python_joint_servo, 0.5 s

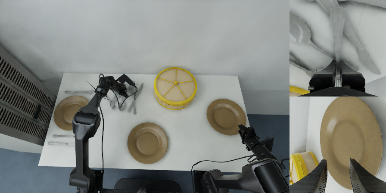R joints -72 96 -34 76 55 -58, 247 -488 102, 81 10 -57, -54 -23 -81, 28. L joints -8 135 -106 -18 50 45, 511 157 24, 24 -25 -94, 72 69 0, 6. Camera 12 -1 990, 43 2 -90, 1 -100 -2
right.servo_j([-1.255, 1.677, -0.595, 1.331, 0.956, -1.012])
right.gripper.move(0.028)
left.servo_j([-0.147, 2.352, -1.856, -0.306, 0.879, 0.792])
left.gripper.move(0.006)

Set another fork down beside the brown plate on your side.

left.servo_j([-0.146, 2.289, -1.966, -0.272, 1.045, 0.733])
left.gripper.move(0.000)
